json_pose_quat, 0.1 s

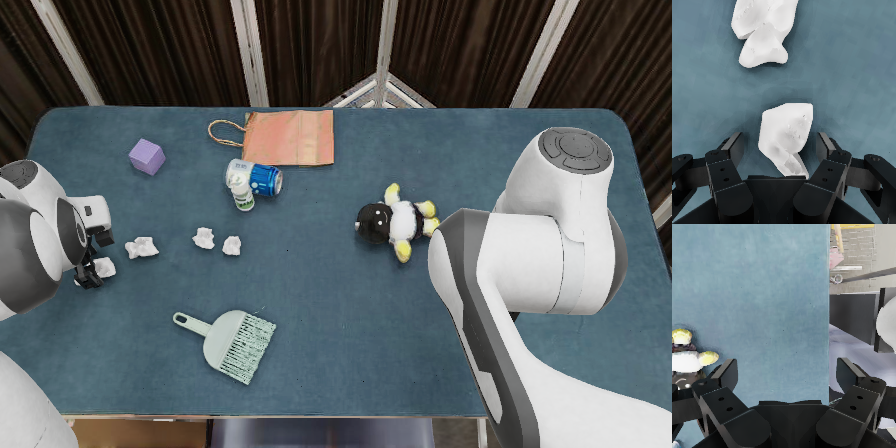R 322 -261 304, -4 0 -100, -100 2 4, 85. L 449 453 19, -2 0 -100, -92 -40 2, 66. Camera 12 -42 1079, 46 1 -89, 4 -100 1
{"right": {"position": [0.322, -0.261, 0.304], "rotation": [0.015, 0.701, -0.713, -0.015], "gripper": 0.085}, "left": {"position": [0.449, 0.453, 0.019], "rotation": [0.007, 0.837, -0.547, -0.010], "gripper": 0.066}}

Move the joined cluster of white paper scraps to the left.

{"left": {"position": [0.456, 0.454, 0.021], "rotation": [0.002, 0.839, -0.544, 0.000]}}
